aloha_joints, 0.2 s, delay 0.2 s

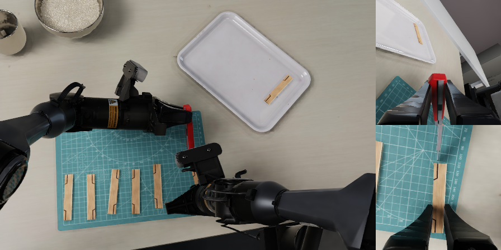R joints 67 88 -21 -23 22 76, 130 -142 15, 24 1 -97, 8 -100 1, 13. L joints -41 124 -66 69 -65 -84, 278 -120 80, -8 -97 -23, -63 -13 76, 17. Camera -2 -1 850, 31 -15 -94, -16 -98 10
[-0.708, 2.167, -1.145, 1.210, -1.133, -1.473, 0.17, 1.172, 1.535, -0.371, -0.404, 0.385, 1.324, 0.14]

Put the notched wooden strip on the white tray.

[-0.659, 2.128, -1.146, 1.229, -1.094, -1.524, 0.00, 1.169, 1.468, -0.398, -0.330, 0.468, 1.223, 0.00]
